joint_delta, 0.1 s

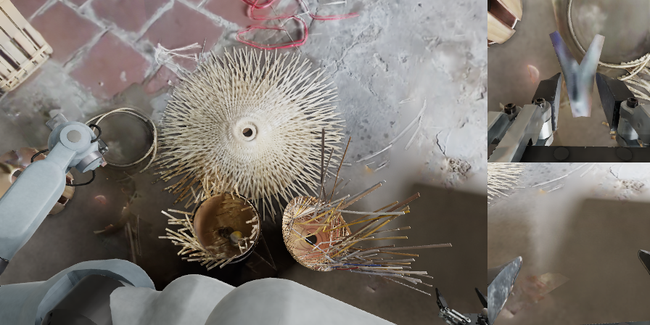R joints -109 59 64 96 22 -3 -45, 300 -454 223, 76 29 -58, 37 -93 2, 101. L joints 105 -34 -59 -107 -124 19 -71, 266 594 238, 14 31 -94, 91 -41 0, 32. Camera 96 63 1187, 31 13 -94, 37 -93 0

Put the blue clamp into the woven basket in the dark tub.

L429515638429489516502468
